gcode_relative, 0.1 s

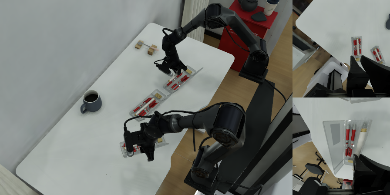R 331 -191 76, -25 -16 -95, 95 -24 -21, 11. L 233 338 217, 25 3 -97, 67 -72 15, 24. Camera -26 742 1232, 30 -50 -82, -86 -51 0

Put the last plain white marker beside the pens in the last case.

T1 G91 G1 X0.1 Y-0.4 Z-2.8 A0.0 B0.0 C0.0 S0.0
T2 G91 G1 X0.0 Y0.0 Z0.0 A0.0 B0.0 C0.0 S24.4
